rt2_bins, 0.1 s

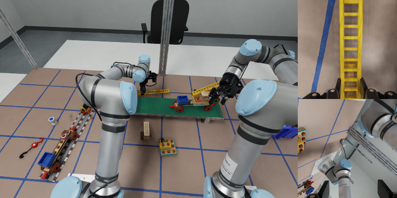R 414 -255 316, -79 52 -34, -58 -43 69, 72. L 728 151 45, -2 7 -100, -97 -24 0, 31. Camera -110 57 897, 67 3 -74, 6 -100 1

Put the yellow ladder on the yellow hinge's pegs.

0 128 128 128 128 128 128 45 128 128 128 128 128 128 255
